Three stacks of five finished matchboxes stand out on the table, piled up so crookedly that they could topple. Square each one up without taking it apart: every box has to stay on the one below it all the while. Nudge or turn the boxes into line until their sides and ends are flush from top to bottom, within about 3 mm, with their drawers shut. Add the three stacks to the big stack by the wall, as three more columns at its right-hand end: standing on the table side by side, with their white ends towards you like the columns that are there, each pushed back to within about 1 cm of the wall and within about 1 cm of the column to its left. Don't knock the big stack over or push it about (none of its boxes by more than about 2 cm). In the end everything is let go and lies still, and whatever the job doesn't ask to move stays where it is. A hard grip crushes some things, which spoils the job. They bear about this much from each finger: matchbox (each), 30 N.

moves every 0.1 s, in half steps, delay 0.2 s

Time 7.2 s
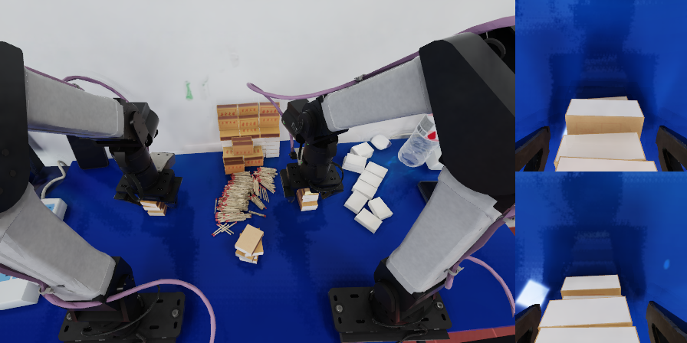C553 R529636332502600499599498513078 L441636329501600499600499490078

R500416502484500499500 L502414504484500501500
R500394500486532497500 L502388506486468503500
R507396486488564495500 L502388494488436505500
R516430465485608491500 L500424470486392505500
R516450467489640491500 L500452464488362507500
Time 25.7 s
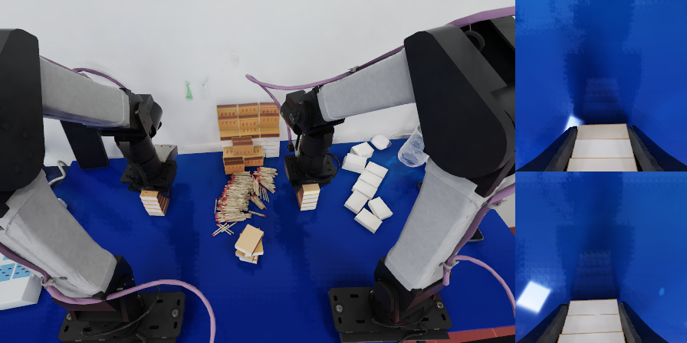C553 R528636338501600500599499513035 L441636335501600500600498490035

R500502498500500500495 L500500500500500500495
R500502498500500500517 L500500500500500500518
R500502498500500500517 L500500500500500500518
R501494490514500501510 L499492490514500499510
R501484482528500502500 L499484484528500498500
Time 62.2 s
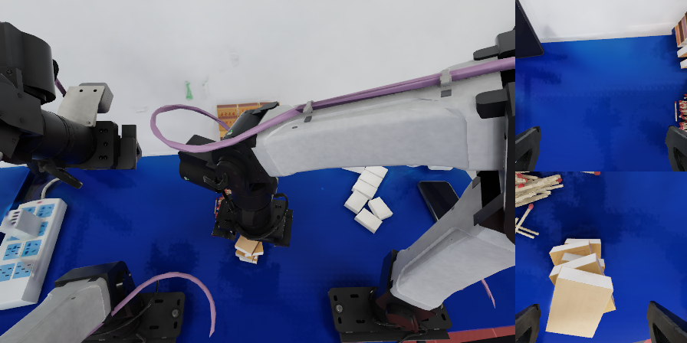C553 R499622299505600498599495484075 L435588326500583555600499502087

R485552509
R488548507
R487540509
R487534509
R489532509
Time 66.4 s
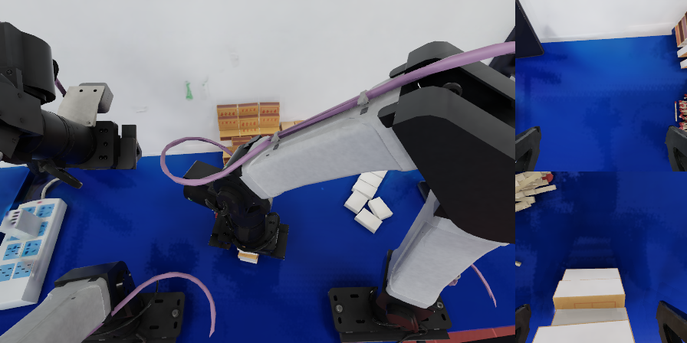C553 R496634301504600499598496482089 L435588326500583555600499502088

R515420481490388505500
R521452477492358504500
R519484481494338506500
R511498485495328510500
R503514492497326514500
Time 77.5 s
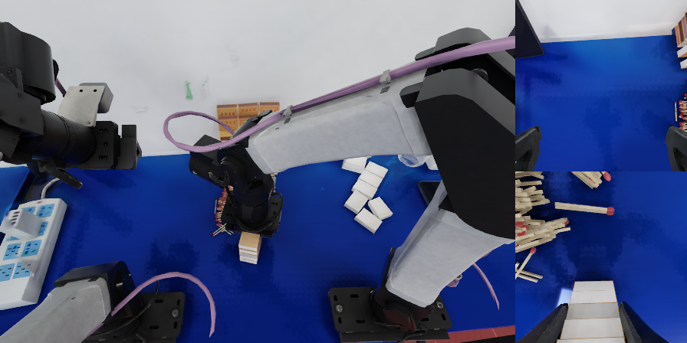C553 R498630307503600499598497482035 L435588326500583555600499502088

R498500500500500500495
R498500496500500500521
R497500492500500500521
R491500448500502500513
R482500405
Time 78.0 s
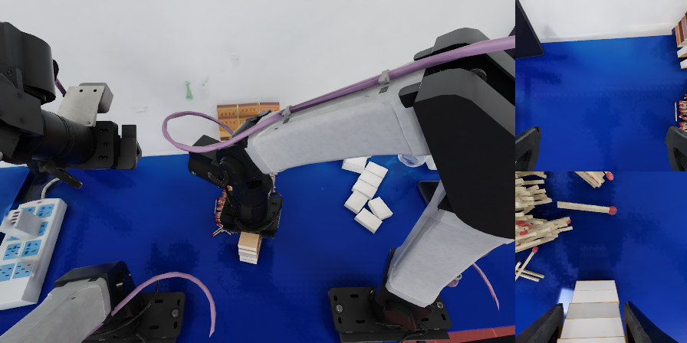C553 R497630307503600499598497483048 L435588326500583555600499502088

R489500417
R503498454500510502500
R512494495502514502500
R514496505502512502500
R512498505502510500495
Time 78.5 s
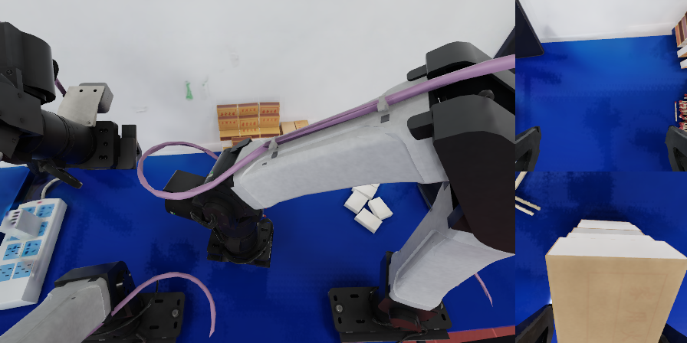C553 R493630293503600499599496488055 L435588326500583555600499502088

R512498505502508500495
R510498505502506500492
R508498505502504500492
R506500504502502500492
R502500502502500500492
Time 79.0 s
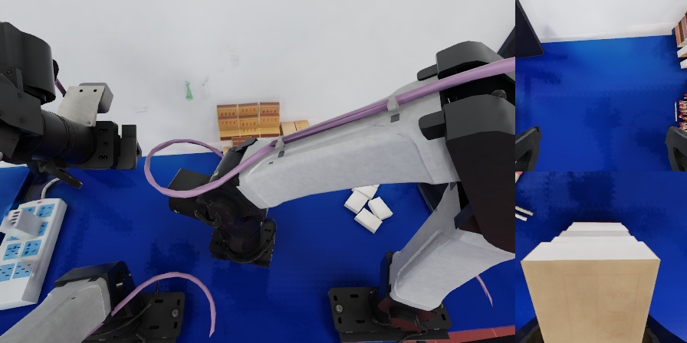C553 R494630294503600499599497483046 L435588326500583555600499502088

R502500502502498500492
R500500502502498500492
R500500502502498500492
R500500502500498500493
R500500500500498500495
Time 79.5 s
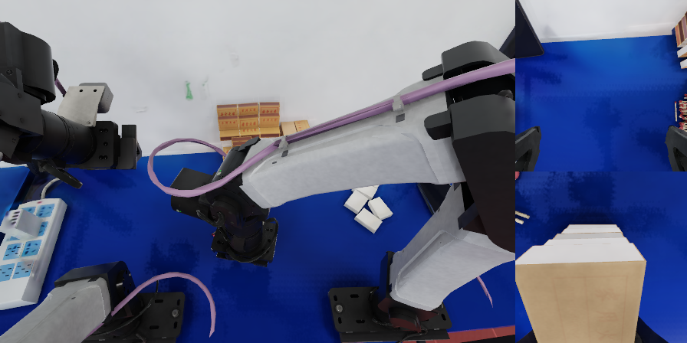C553 R495630294503600500598497482035 L435588326500583555600499502088

R498500500500500500506
R498500500500500500524
R498500500500500500523
R498526498500500500514
R498552496
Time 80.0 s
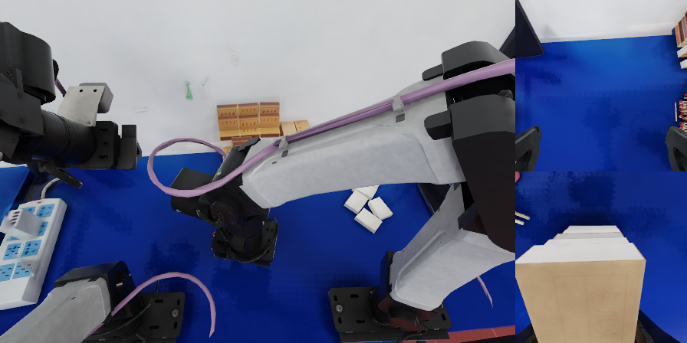C553 R495630294503600500598497482050 L435588326500583555600499502088

R500548496
R498536496
R494516500500500500495
R494512500500500500495
R500512498498500498492
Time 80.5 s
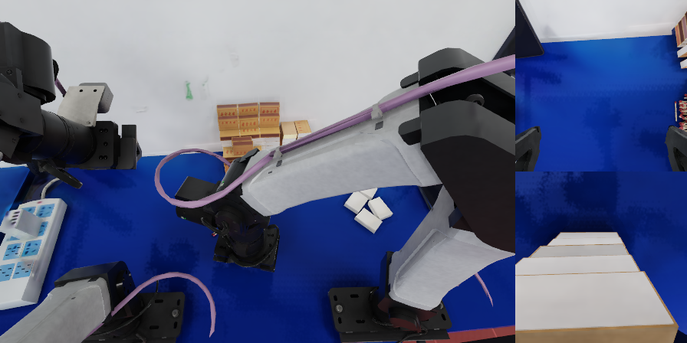C553 R495635294502600500598498482056 L435588326500583555600499502088

R502512496498500496492
R504510496498500496492
R504508496498500496492
R502504498500500498492
R502502498500500500492
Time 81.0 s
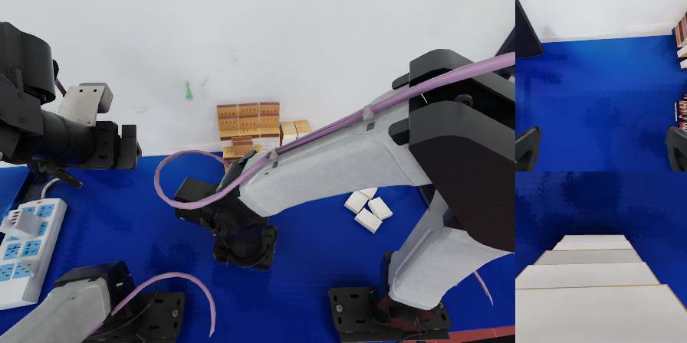C553 R495636294502600500598498482043 L435588326500583555600499502088

R502500498500500500492
R500500498500500500493
R500500498500500500495
R500500498500500500495
R500500498500500500506
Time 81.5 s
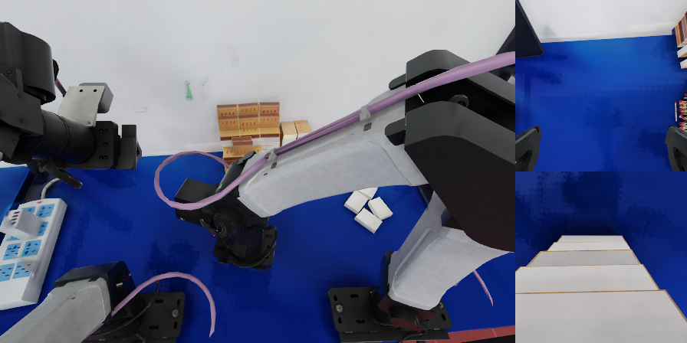C553 R495636294503600500598497482035 L435588326500583555600499502088

hold
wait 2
R502500502500500500521
R503500508498500500521
R508498536498500500513
R512498565
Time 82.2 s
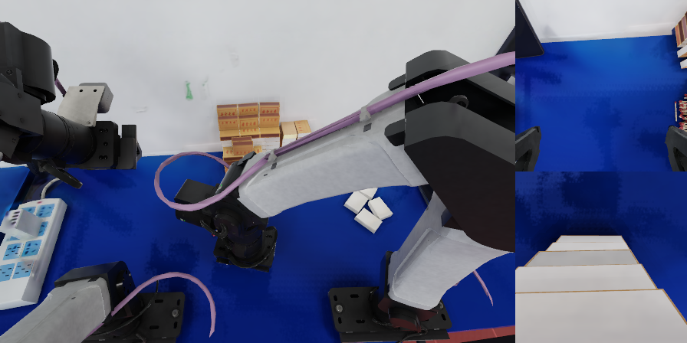C553 R495636294503600500598497482049 L435588326500583555600499502088

R516498587
R506496568
R492490539500492504500
R489490515500490504500
R489490509500492502500
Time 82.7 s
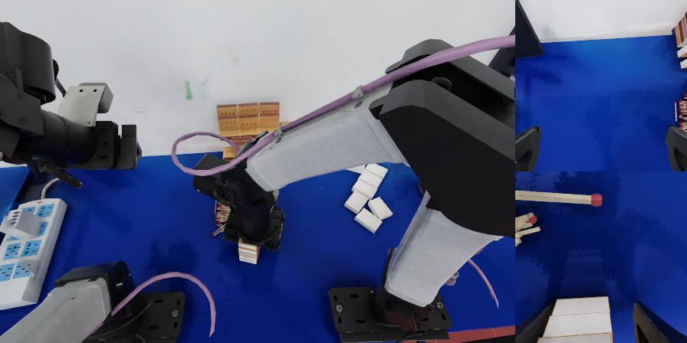C553 R499637305504600499598496478055 L435588326500583555600499502088

R489490509500494502500
R489492509500496502495
R492494506500498502495
R500498502498498500492
R502500500498500500492
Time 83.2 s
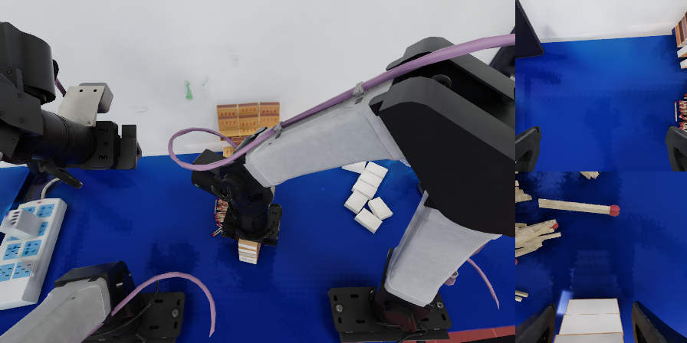C553 R498636306503600500598497482052 L435588326500583555600499502088

R500500498498500500492
R498500498500500500492
R498500500500500500492
R500500500500502500492
R500500500500502500492
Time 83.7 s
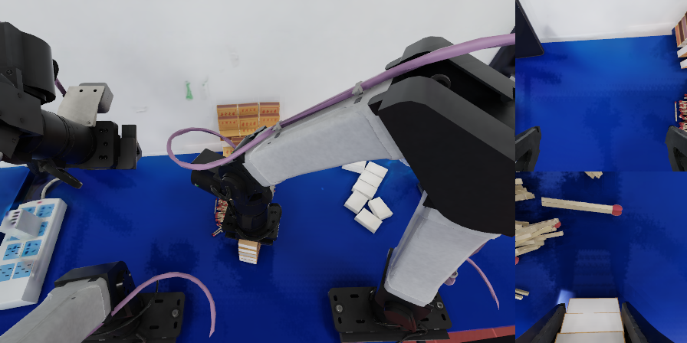C553 R498636306503600500599497483037 L435588326500583555600499502088

R500500500500500500493
R500500500500500500495
R500500500500502500506
R500500500500500500517
R500498500500500500517
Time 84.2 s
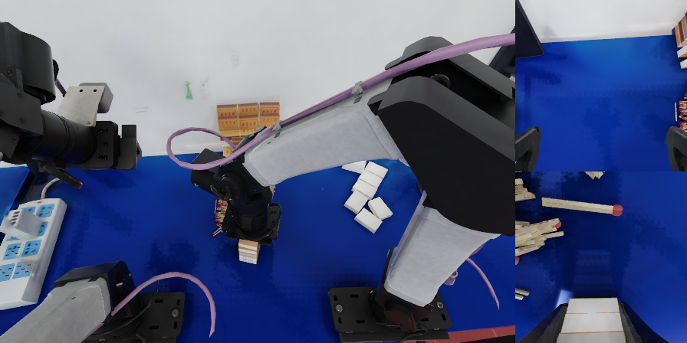C553 R498636306503600500599497483035 L435588326500583555600499502088

R497490492514500497509
R497482484528500496500
R497478480542502493500
R501472480552504493500
R505478488558508492500
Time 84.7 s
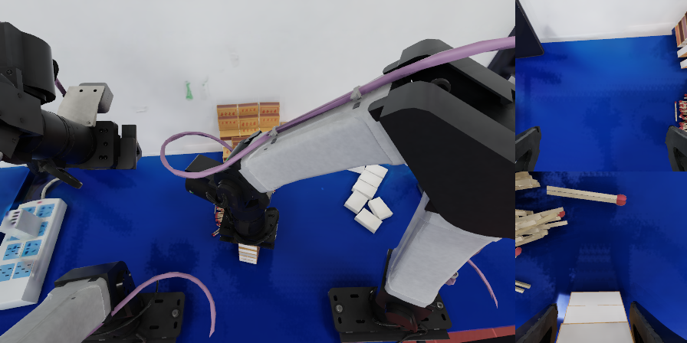C553 R496636304505600505599496485050 L435588326500583555600499502088

R510482493560510492500
R512488497562510492500
R512490501560512492500
R516496507548512493500
R519502513540510491500
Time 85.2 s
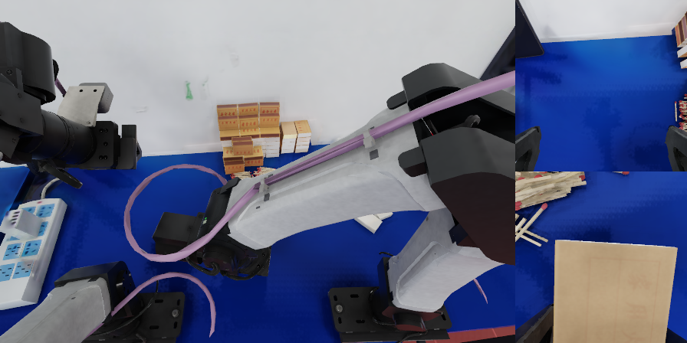C553 R494633297508594534599497487050 L435588326500583555600499502088

R515502515534508496500
R513500511528506496500
R511504511522504497500
R511506513516504499500
R511508513514502499500
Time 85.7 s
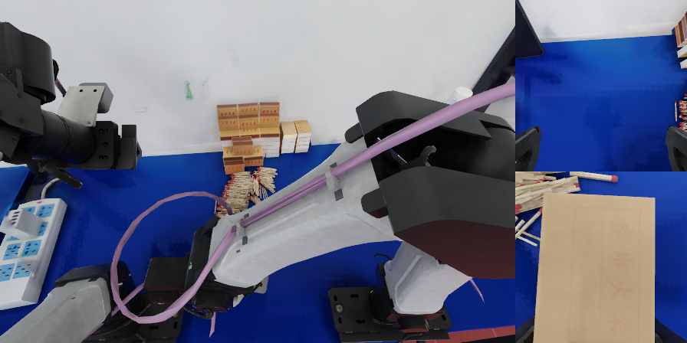C553 R495634296512586550598496483050 L435588326500583555600499502088

R509508509512500499500
R509506509510500499500
R508504507510500497500
R511502509510500497500
R511502509510498497500
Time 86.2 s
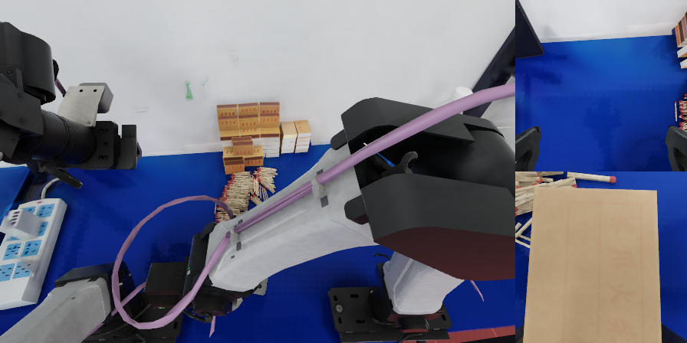C553 R495636296513585552598496481050 L435588326500583555600499502088

R508500507508498497500
R508500507508498499500
R508500507508498497500
R506500506
R502498504
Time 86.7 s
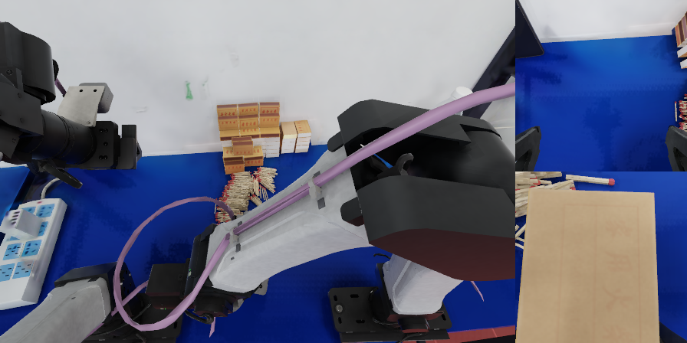C553 R495636297514584553598496481050 L435588326500583555600499502088

hold
hold
hold
hold
hold
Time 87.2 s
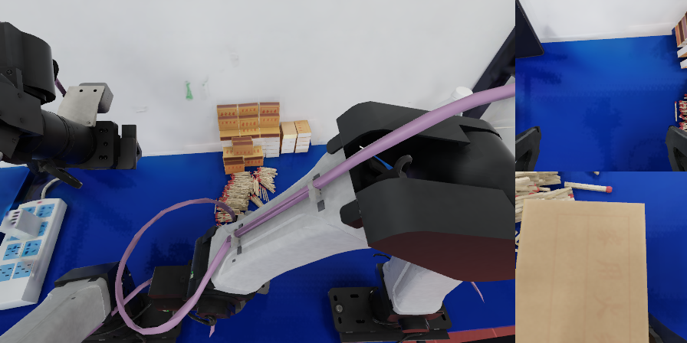C553 R496636297514582555598496482050 L435588326500583555600499502088

R500500498498500500495
R500500498498500500495
R500500498498500500492
R500500498498500500492
R500500498498500500492
R500500498498500500492
R500500498498500500492
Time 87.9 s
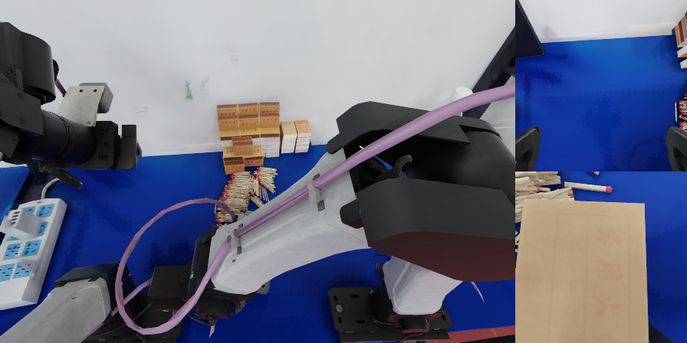C553 R496636297514582555598496482038 L435588326500583555600499502088

R500500498498500500493
R500500498498500500495
R500500498500500500495
R500492498500500500506
R500484498
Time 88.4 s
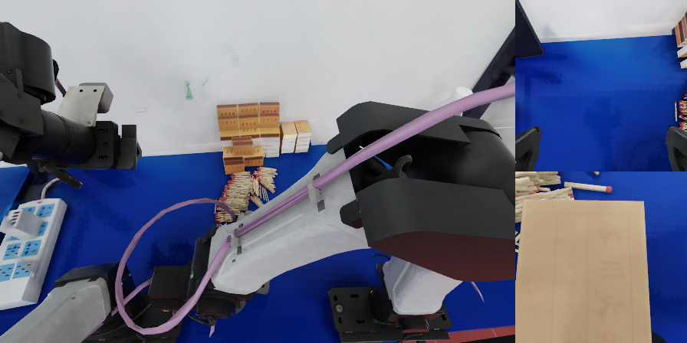C553 R496636297514582555598496482035 L435588326500583555600499502088

R509472509
R517460521
R541462549500496502500
R567474574500492500500
R582488589500488498500
R568492592502480500500
